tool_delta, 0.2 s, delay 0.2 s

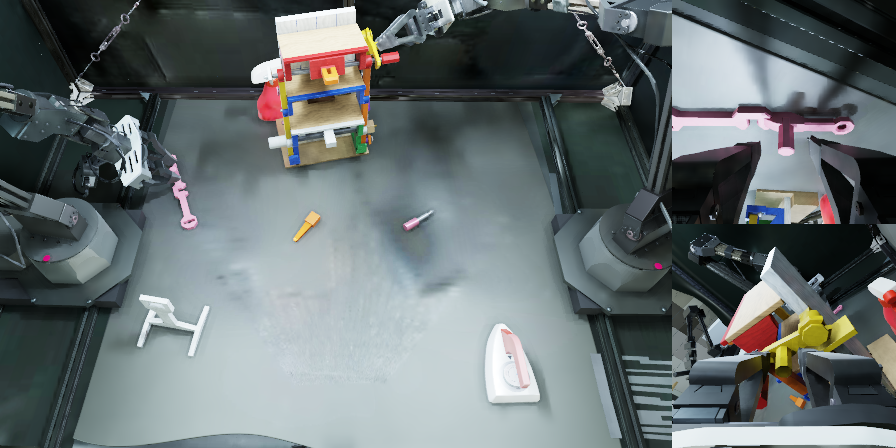R 70 564 723, -91 18 -36, -14 69 71, 22. L -326 773 621, 47 86 18, -37 0 93, 38. Camera 810, -1 84 54, 100 1 0

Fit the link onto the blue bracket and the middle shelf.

R500500500500500500499 L500499500500500500462
